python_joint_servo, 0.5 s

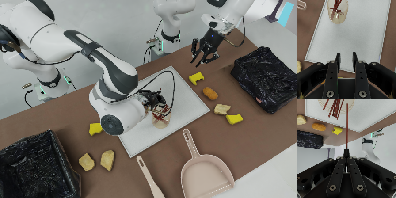R joints 12 21 11 -92 50 99 64, 506 20 227, -41 70 -59, -84 -54 -5, 2. L joints -22 -22 10 -131 -29 115 72, 452 241 254, 4 -50 -87, -94 -32 14, 27. Camera 906 -237 961, -46 24 -85, 46 89 0
right.servo_j([0.208, 0.367, 0.193, -1.602, 0.878, 1.723, 1.117])
right.gripper.move(0.002)
left.servo_j([-0.383, -0.384, 0.172, -2.289, -0.501, 2.004, 1.252])
left.gripper.move(0.027)

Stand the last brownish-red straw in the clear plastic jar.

right.servo_j([0.224, 0.417, 0.221, -1.526, 0.953, 1.730, 1.230])
right.gripper.move(0.000)
left.servo_j([-0.384, -0.384, 0.172, -2.285, -0.503, 2.002, 1.267])
left.gripper.move(0.026)
